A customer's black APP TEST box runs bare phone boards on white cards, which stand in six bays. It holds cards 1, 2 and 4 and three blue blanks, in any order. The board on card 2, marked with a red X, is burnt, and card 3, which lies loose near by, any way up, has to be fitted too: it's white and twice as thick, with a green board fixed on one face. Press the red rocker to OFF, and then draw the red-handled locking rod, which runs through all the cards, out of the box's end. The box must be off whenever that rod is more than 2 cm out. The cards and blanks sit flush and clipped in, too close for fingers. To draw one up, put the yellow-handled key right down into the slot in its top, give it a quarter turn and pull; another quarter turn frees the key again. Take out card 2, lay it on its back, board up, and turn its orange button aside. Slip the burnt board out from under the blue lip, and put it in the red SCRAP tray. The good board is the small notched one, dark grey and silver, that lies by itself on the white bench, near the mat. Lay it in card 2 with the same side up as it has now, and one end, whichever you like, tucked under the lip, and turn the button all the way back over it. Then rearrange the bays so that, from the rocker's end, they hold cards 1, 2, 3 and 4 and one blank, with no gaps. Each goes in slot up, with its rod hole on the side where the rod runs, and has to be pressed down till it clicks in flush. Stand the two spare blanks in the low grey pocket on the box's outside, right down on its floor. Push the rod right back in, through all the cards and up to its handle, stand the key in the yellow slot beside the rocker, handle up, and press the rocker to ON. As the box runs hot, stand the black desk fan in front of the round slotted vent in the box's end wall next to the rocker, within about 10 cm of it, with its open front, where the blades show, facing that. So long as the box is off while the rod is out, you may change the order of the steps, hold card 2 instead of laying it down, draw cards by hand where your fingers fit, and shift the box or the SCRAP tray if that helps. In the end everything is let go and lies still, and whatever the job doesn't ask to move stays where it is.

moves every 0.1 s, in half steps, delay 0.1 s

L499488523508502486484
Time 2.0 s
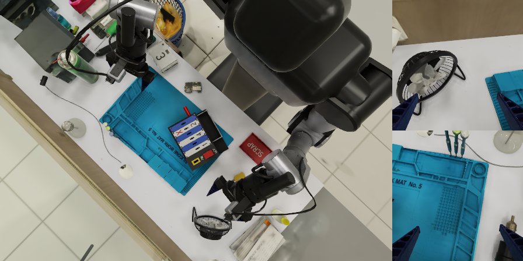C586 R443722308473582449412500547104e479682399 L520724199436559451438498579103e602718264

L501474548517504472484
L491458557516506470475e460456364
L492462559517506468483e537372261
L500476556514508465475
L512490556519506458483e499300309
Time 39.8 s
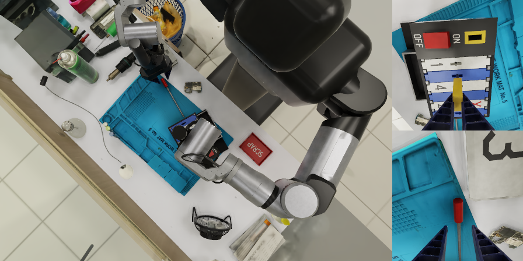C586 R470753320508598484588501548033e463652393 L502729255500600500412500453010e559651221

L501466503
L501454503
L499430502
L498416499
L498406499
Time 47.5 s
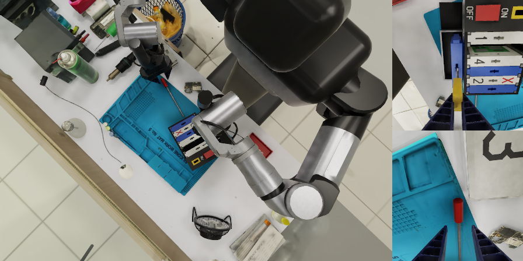C586 R470753320508598484588501548033e463652393 L514721272500600500409500458010e559648222

L498500499501596498490
L498500499501596498490
L498498499500596500490
L500498500500596500490
L478500491500570500490
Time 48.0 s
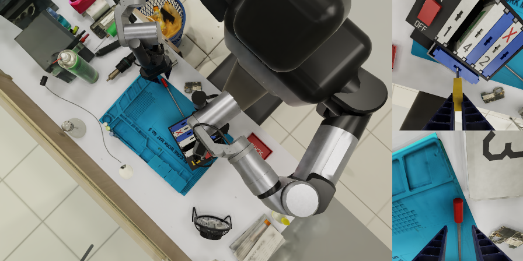C586 R470753320508598484588501548033e463652393 L514721272500600500411501545010e557649223

L455500483500544500490
L447498477500534500490
L447500477500534500490
L450500479500530500490
L458500481498526499490
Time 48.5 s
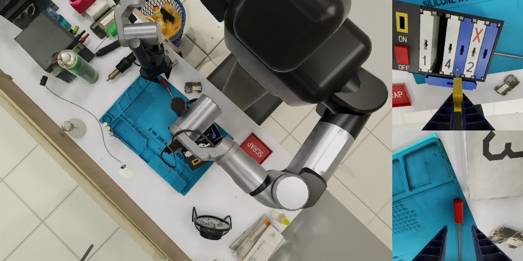C586 R470753320508598484588501548033e463652393 L503721269501600500439500579010e552649227

L466498482497520501490e485484518
L480498490499510502490e493482508
L486504492500506500490
L488510493500508500490
L491508495
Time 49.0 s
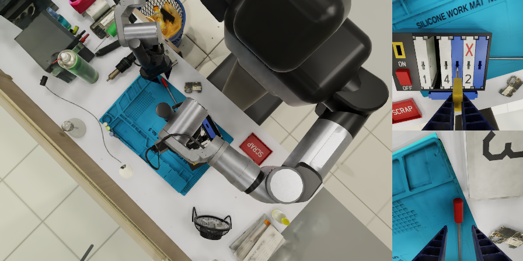C586 R470753320508598484588501548033e463652393 L498721266500600500450500587010e549647230

L497510497
L499514497
L500514500
L498512499
L498512499
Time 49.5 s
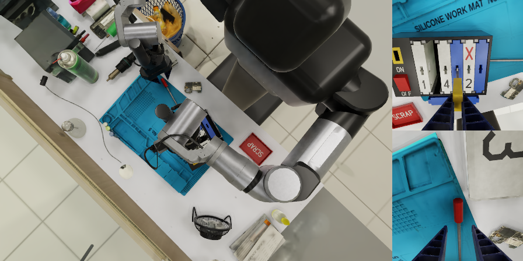C586 R470753320508598484588501548033e463652393 L497724266500600499452500588010e549649231

L499514497
L500510500
L500504500
Le499492502
hold
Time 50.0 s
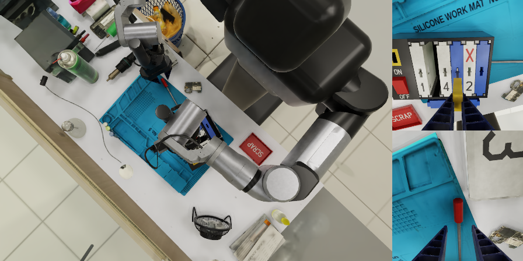C586 R470753320508598484588501548033e463652393 L497726265500600499452501588010e549650231

hold
hold
hold
L501510498
L499522497
L501518498500454500490
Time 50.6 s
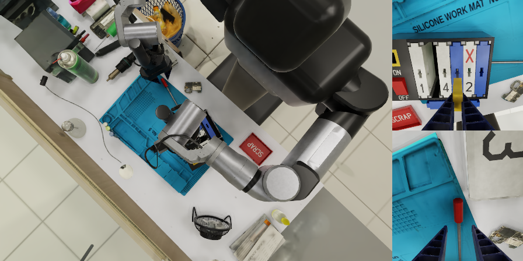C586 R470753320508598484588501548033e463652393 L496727265500600500452500588010e549649231

L502508501501410498490
L500502500500398500490
L502502501500396500490
L502502501500398500490e510522491
L502502501500400500490e510528491
